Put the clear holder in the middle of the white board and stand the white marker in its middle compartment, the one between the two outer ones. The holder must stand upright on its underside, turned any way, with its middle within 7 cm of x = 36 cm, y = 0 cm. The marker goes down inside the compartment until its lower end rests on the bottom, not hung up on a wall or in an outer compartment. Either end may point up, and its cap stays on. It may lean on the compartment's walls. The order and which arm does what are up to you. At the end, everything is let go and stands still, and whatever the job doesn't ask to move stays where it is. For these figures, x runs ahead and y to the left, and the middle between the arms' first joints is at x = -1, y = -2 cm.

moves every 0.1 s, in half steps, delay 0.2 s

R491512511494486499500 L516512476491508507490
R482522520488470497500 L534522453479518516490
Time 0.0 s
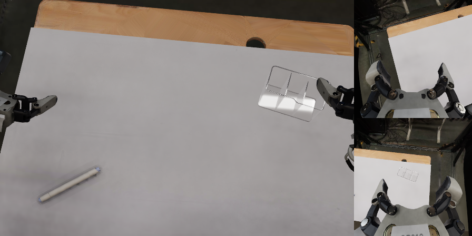C572 R579659322498556583600500502127e621662215 L435688332533560573592496461126e419675211

R492516519490480499500 L527514463485516511493
R494514519490482499494e512478517 L527514465487516511489
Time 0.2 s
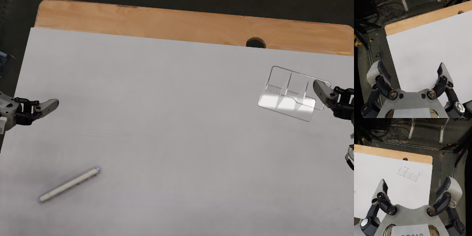C572 R577660323492559580599499510127e621662216 L437690329534565568591497458121e418675211

R482524522488470499494e514474525 L532526453480518518490
R496516518492482497500 L525518465485514513493e450474503
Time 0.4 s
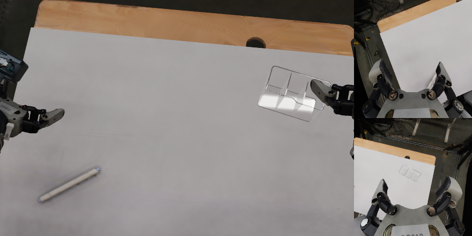C572 R575662325484563576598500520125e622660218 L440692324535571562588498453113e416674212

R496520518490482497500 L525516467485516511488e439468510
R486526519487468495500 L528532453478520518489
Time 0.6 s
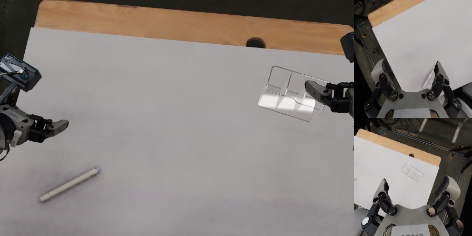C572 R574665327479565573596500528121e623658220 L444694320535576555585499448107e412672212

R486534523485466493494e500480540 L537538446476524520483
R486534525485466493494e500476544 L538534452478524518489e451466537
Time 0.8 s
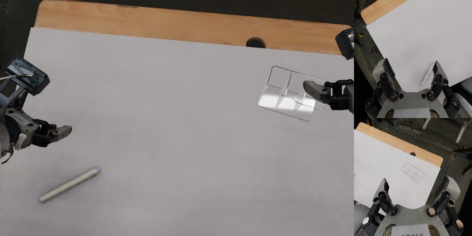C572 R573666328474568569593499536121e623658222 L445696317534580549583499444101e408670213

R488538523485466491493 L532538455478524520483e446460545
R488538523487466491500 L524544458478524524488
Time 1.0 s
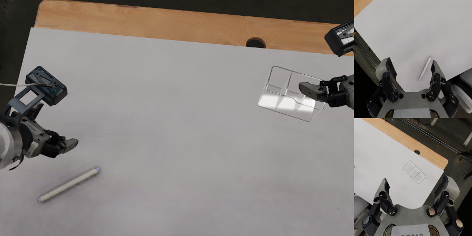C572 R570671331465573559586499551116e622656228 L451700310532587537577499436088e404667217

R486540521487464489495 L526546459476524524483
R486542521487464489500e487474553 L527546463478524524489e470462569
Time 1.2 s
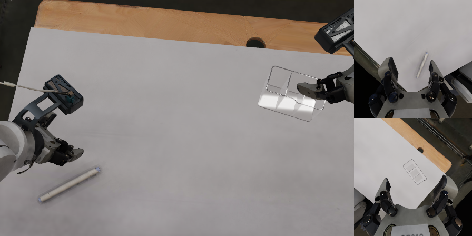C572 R570674332462576553581499559114e621655231 L452704307528591530573500432081e401665220

R488544519489466489495e489466549 L521548468480524526483
R494544517489468487500 L513552471483524528488
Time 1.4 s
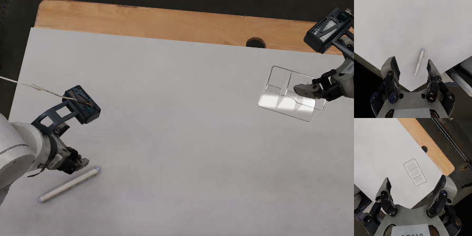C572 R568678334458580544572499570111e619654236 L456708302523595520567499426071e400663225

R495528511493480493500 L506532483490514517493
R493526511495480492500 L501530490489512515488e493468553
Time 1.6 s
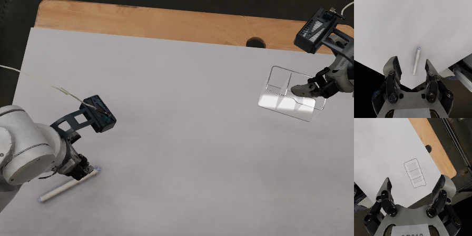C572 R567684335457584533560499580108e617651242 L459715298514598510560500420058e397658234

R495532509493476491500e493470533 L501534490490514517489e498466560
R495532507493480493500e497464530 L497530494492514517493
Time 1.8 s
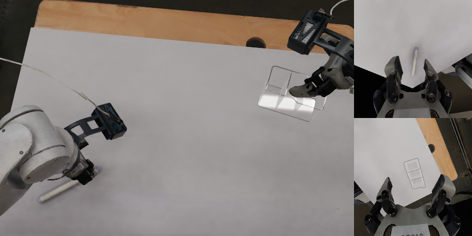C572 R566686336457585530556499583107e616650245 L459717297511599507557499418055e397656238

R505526508495484490494 L498518496495508511500
R503524506497484492494 L504510498497504506500e501482528
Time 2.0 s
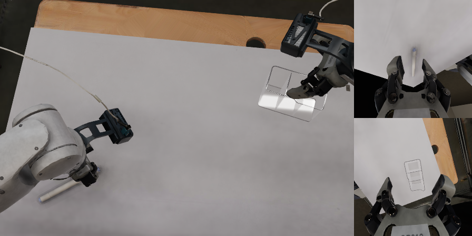C572 R565690337457587523547500588107e614647248 L459721296504600503552500415047e397653244

R496520504497486494500 L508506497e499476530
R498516502498490496500e502472516 L498504502498504504500
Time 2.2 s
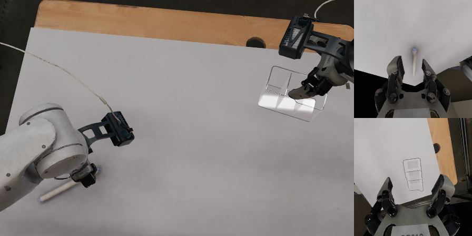C572 R565691337458588521543499590104e614646250 L459722296503600501551500414047e397652246

R500514502498492496500e503466514 L492506501
R508512501497494494500 L496504500
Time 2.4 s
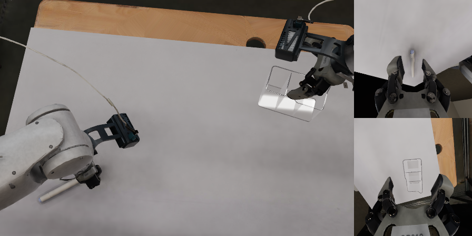C572 R564693338458589518539500592102e613645251 L460722295502600501550500414047e397651248

R504512504497494494500 Le494472523
R498512502498490496500 Le493466529
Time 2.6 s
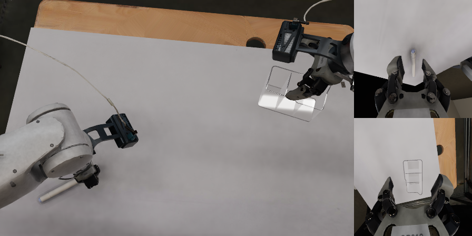C572 R565695338459590516536500593102e613642253 L459723295501600500550500413047e397649250

R498510502500492496500e497478512 L490498505
R502506502e505480506 L494500503
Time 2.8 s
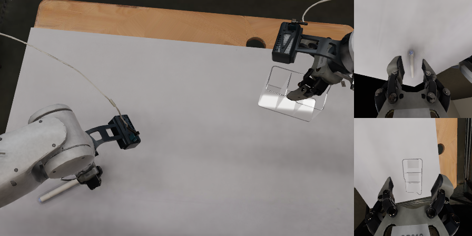C572 R565696338460590514534500594102e612641254 L461723295502600500550499413047e397648251

R506502501 L494500501e499490508
R504500502 Le499490510
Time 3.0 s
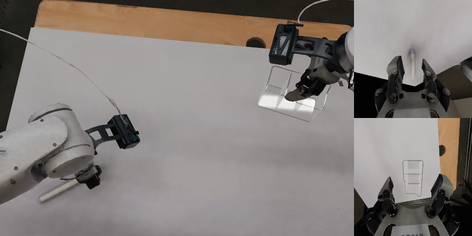C572 R564697338460591513531500595102e612640255 L460723295501600500550499413047e396646252

L496500502
hold
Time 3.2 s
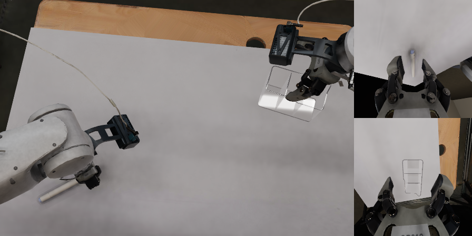C572 R564697338461591513531500595102e612639255 L460723295501600500550499413047e396646252

hold
hold
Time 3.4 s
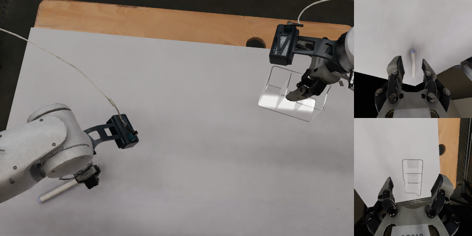C572 R564697338461591513531500595102e612639255 L460723295501600500550500413047e396645253

hold
hold
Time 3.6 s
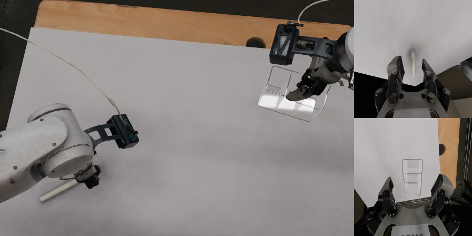C572 R564697338461591513531500595102e612639255 L460723295501600500550500413047e396645253

L500506500500500502495
L502510500500500502495
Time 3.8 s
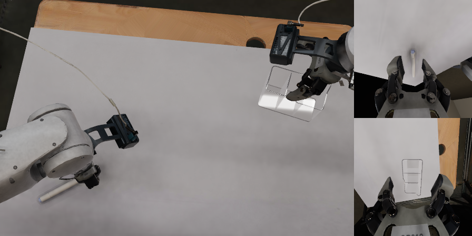C572 R564697338461591513531500595102e612639255 L460723295501600500550500413047e396645253

L506512499
L512512499e504486520
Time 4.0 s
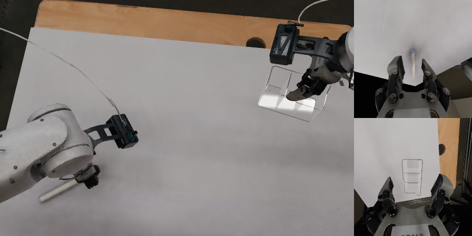C572 R564697338461591513531500595102e612639255 L459724296500600500550500413044e396645253

L514514499e504482524
L504512502
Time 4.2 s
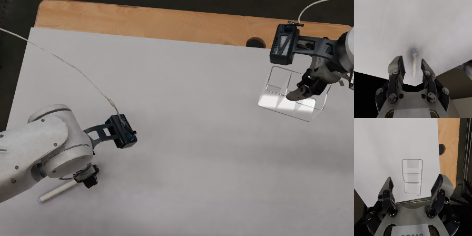C572 R564697338461591513531499595102e612639255 L459725296500600500550500414042e396645253

L500512502
L504514500
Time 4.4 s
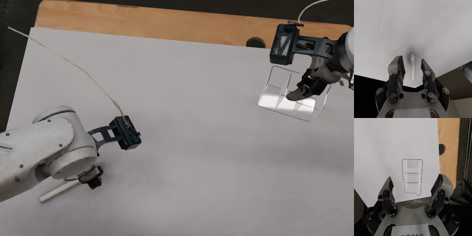C572 R564697338461591513531499595102e612639255 L460726296500600500550500413042e396643255

L508510499e505490514
L512510497e506486518
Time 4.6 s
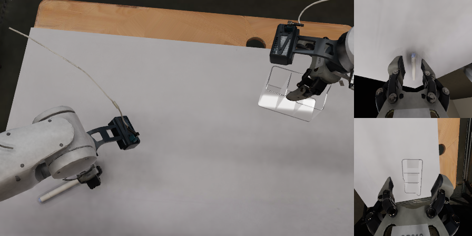C572 R564697338461591513531499595102e612639255 L459727296500600500550500414042e396643256

L508506499
L504508500
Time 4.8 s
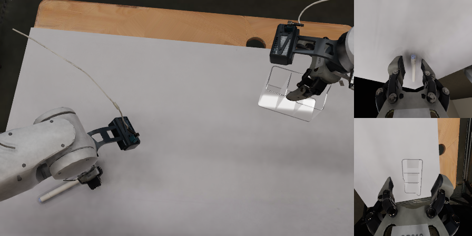C572 R564697338461591513531499595102e612639255 L460728296500600500550500414042e396642257

L500500500
hold
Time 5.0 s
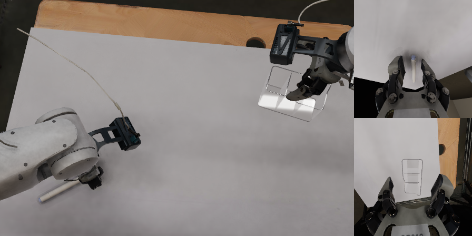C572 R564697338461591513531499595102e612639255 L460729296500600500550500413042e397641258

hold
hold
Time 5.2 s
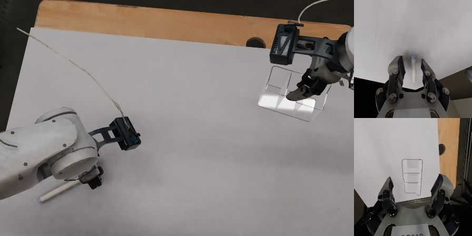C572 R564697338461591513531499595102e612639255 L460729296500600500550500413042e397641258

L500498500500500500460
L500496500500500500460
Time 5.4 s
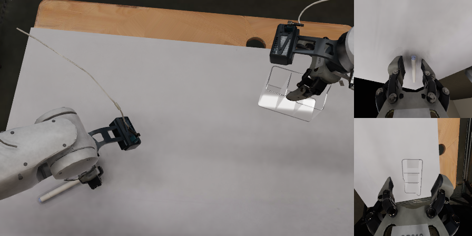C572 R564697338461591513531499595102e612639255 L460729296500600500550500413042e397641258

L500496500500500500471
L500496500500500500489
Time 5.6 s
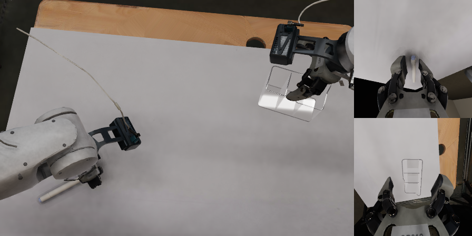C572 R564697338461591513531499595102e612639255 L460729296500600500550500413021e397641257

L500484500500500500489e497478512
L500474500500500500489e495472515
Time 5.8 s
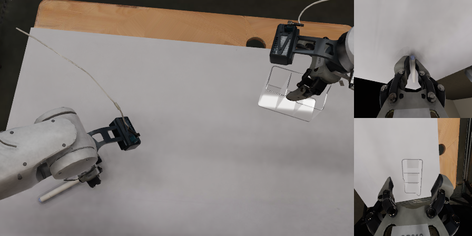C572 R564697338461591513531499595102e612639255 L460728296500600500550500413012e396640258

L500462504
L500456502
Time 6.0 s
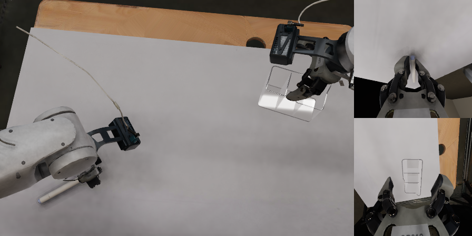C572 R564697338461591513531499595102e612639255 L460726296500600500550500413012e396638259

L500470502
L500488504
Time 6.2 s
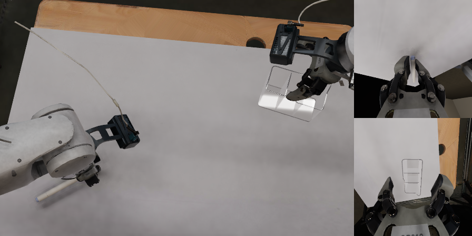C572 R564697338461591513531499595102e612639255 L460723296500600500550500413012e395637259

hold
hold
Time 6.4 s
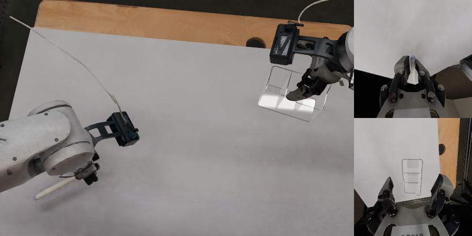C572 R564697338461591513531499595102e612639255 L460721296500600500550500413012e395635259

R498526498500500500493 L507480507509502487490
R498554496500500500493 L511460515515504472490
R493564493498500502488 L512448519519506466490
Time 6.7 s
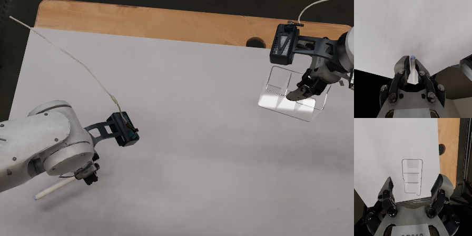C572 R565697338461591514532499595100e612640255 L460720296502600501550500413012e394635258

R493556493498500502491 L512448517517506466490
R495536494498500502491 L511448515517506466490
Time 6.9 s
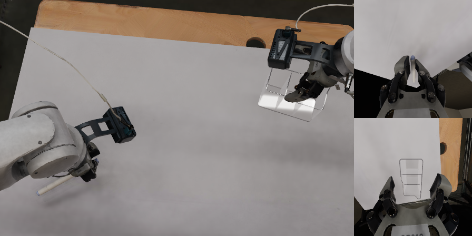C572 R565703338461591514532499595094e612642254 L462716298513599507548500412012e389632255

R496522496498500500495 L509450515517506466490
R496508498500500500460e502488504 L509450515517506466490
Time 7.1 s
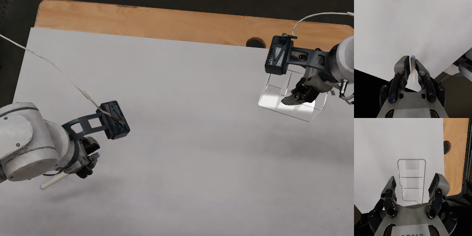C572 R564708338461591514532499595087e611644254 L463710300526596513546500411012e385628250

R496504498500500502460e504484504 L509450515517506464490
R504500500500500500460 L508450517515506464490
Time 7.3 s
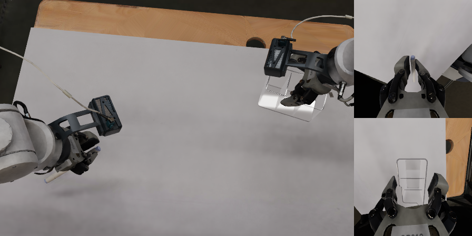C572 R563710338460591514532500595072e611643254 L465704303541589520543500410012e381623244

R502500500500500500460 L506456516513506469490
R502500500500500500460 L501474512508504483490
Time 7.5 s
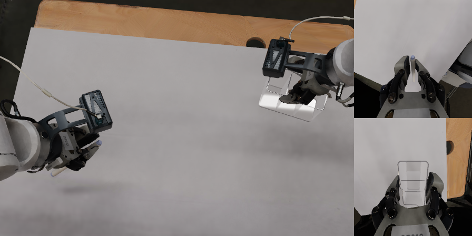C572 R564710338460591514532500595066e611642254 L467698304554581523541499409012e379620240

R500486500500500500460 L501474510508502481490
R500474500 L509460515513504471490
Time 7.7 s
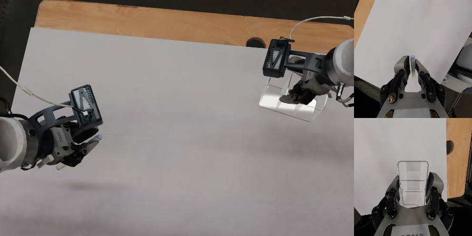C572 R564710338460591514532500595066e611642254 L468695306559577525539499408012e378618238

R498472502 L499474512508502481490
R498478502e506478503 L496492504503502494490
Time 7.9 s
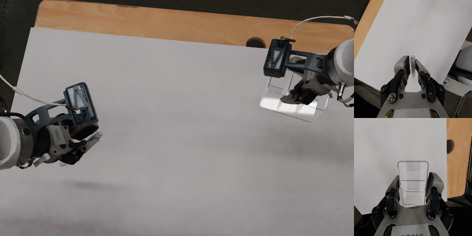C572 R564709337461591513532500595066e611642254 L469691307566570527538499407012e377617237

R498482500e506478503 L500496502
R500484500 L500496502502500496490
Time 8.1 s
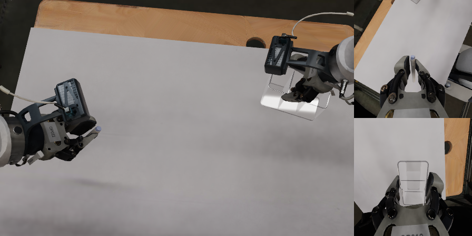C572 R564706337460591513532500595066e612640254 L469689308570566528537500407012e377616236

R500484500 L500496502
R500488502 L498498502502500496490
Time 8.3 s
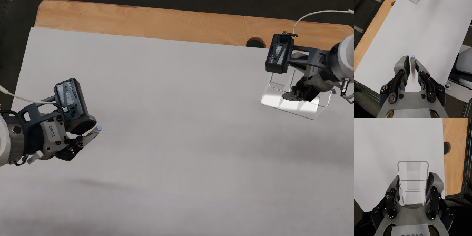C572 R564704337461591514532500595066e613638255 L469688308571564528537500407012e377616236

R498492502
R498496500
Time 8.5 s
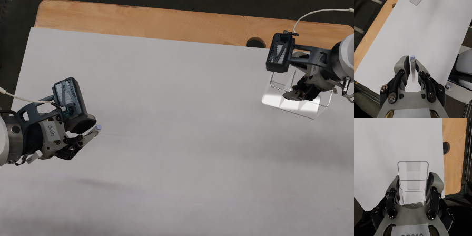C572 R564703337461591513532500595066e613638255 L469688308572563528537500407012e377616235

hold
hold
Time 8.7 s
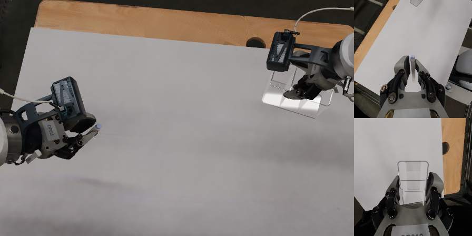C572 R564703337461591514532500595066e613638255 L469688308573563529537500407012e377616235

R471498487 L502488504503502492490
R445498471 L507472509506504481490
R434500464 L505470512508504479490
